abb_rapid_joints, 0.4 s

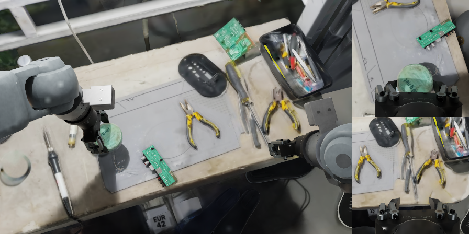R joints 56 33 -111 125 129 -18 40, 411 -192 128, 36 10 -93, 28 -96 0, 62. L joints 137 34 -81 -102 -40 34 41, 420 232 78, 2 -17 -99, -100 -10 0, 73. Camera 121 43 965, 38 2 -93, 6 -100 0
T_ROB_R: MoveAbsJ [56.4,33.4,-111.4,124.9,129.4,-18.5,40.3], vmax, fine, tool0;
T_ROB_R: g_MoveTo 62.2;
T_ROB_L: MoveAbsJ [136.7,34.3,-80.7,-101.9,-40.3,33.8,41.2], vmax, fine, tool0;
T_ROB_L: g_MoveTo 73.2;

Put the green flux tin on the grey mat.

T_ROB_R: g_MoveTo 61.9;
T_ROB_L: MoveAbsJ [143.1,47.8,-81.3,-91.6,-45.5,30.7,36.6], vmax, fine, tool0;
T_ROB_L: g_MoveTo 31.7;
